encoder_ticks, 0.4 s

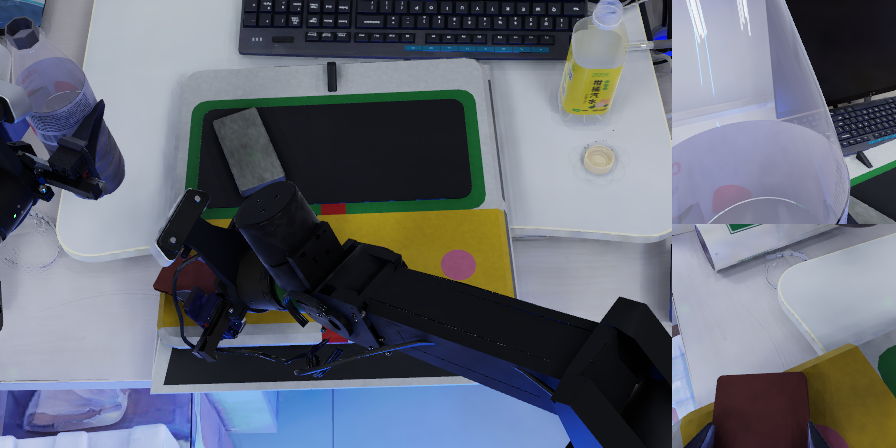R joints 38 121 91 -3 -13 -10, 451 98 135, 48 68 -56, 81 -59 -1, 43. L joints -2 113 84 30 33 1, 583 171 276, 80 -60 -3, -60 -80 1, 59. Camera 0 1 939, 51 -6 -86, -21 -98 -6
2481,3424,3087,2013,1903,1931,43,2024,3332,3003,2391,2428,2059,59

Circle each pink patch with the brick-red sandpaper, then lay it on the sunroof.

2445,3400,3060,2021,1866,1920,0,2013,3335,3008,2388,2417,2060,18
